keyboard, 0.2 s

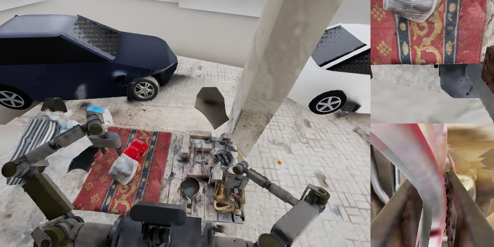R 369 1239 453, -10 97 -23, -99 -11 0, 14. L -389 857 534, 0 100 2, 99 0 -10, 84. Camera 1345, 3 74 67, 100 -3 0

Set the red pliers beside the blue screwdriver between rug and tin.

R> a1 r11 x14
